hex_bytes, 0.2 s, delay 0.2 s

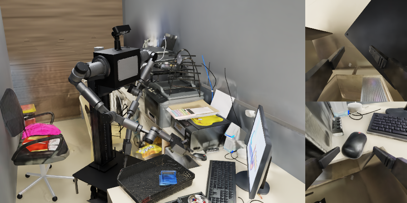R 259 931 1570, 80 59 6, 8 -1 -100, 75. L -208 1148 1788, -14 95 -28, -21 24 95, 56. Camera 964, 0 34 94, 100 0 0

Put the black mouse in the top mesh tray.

8007F68298008008002E780080080080080080064E
